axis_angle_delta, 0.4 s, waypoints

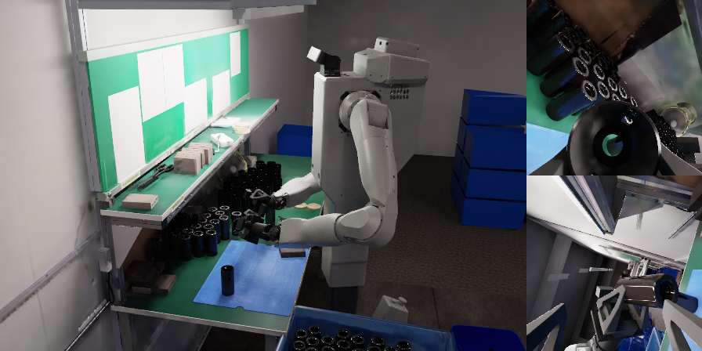R 401 -70 210, 68 69 24, 33 0 -94, 75. L 455 82 191, 67 -73 -14, -34 -46 82, 47. Camera 557 1793 1029, -11 -93 -34, -99 11 0

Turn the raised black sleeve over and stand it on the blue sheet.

right position: 0.0 0.0 0.1; rotation: 0.42 -0.85 -0.33 0.1; gripper: 7.6
left position: 1.1 3.4 -2.6; rotation: 1.00 0.00 0.01 25.9; gripper: 4.1
